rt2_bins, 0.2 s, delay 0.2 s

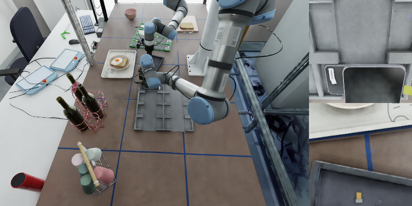R 460 15 61, 2 -1 -100, -13 -99 0, 18. L 443 278 86, -1 -36 -93, 100 -1 0, 76. Camera 369 1127 995, 3 -58 -82, -100 -4 -1

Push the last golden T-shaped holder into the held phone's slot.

0 128 128 128 128 128 128 203 128 128 128 128 128 128 151
